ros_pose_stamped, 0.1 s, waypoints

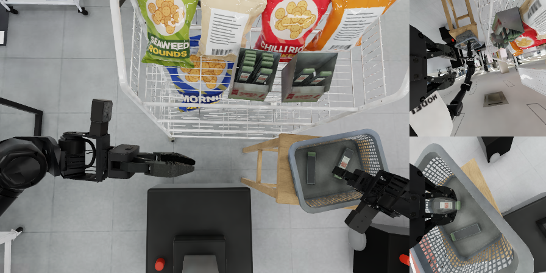R 248 -488 -102, 16 -8 -98, 51 86 1, 29. L 293 22 194, -9 -100 1, -28 4 96, 43. Camera 300 6 697, 11 -3 -99, -2 -100 3
right_pose: {position: {x: 0.2479, y: -0.4879, z: -0.1018}, orientation: {x: 0.263, y: 0.960, z: -0.018, w: 0.090}}
right_gripper: {position: 0.0285}
left_pose: {position: {x: 0.2931, y: 0.0224, z: 0.1938}, orientation: {x: 0.690, y: -0.132, z: 0.066, w: 0.708}}
left_gripper: {position: 0.0427}

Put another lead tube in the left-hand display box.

right_pose: {position: {x: 0.2569, y: -0.4454, z: -0.0396}, orientation: {x: 0.373, y: 0.916, z: 0.150, w: 0.004}}
right_gripper: {position: 0.0172}
left_pose: {position: {x: 0.2935, y: 0.0221, z: 0.1944}, orientation: {x: 0.690, y: -0.130, z: 0.066, w: 0.709}}
left_gripper: {position: 0.0435}
